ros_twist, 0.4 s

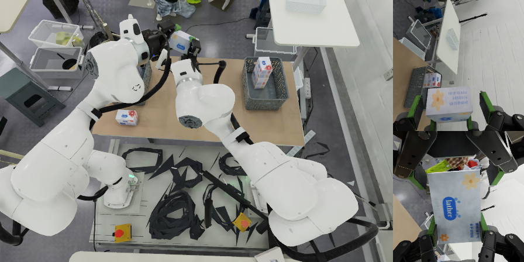R 393 25 493, 99 7 -11, 13 -41 90, 55. L 409 79 517, 75 -56 -35, 12 -41 90, 81. Camera -221 -24 1069, 42 2 -91, 4 -100 0

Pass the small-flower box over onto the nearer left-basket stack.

right_twist: {linear: {x: 0.000, y: -0.001, z: 0.002}, angular: {x: 0.00, y: -0.01, z: 0.00}}
right_gripper: {position: 0.015}
left_twist: {linear: {x: 0.000, y: 0.000, z: -0.001}, angular: {x: 0.00, y: 0.00, z: 0.00}}
left_gripper: {position: 0.078}
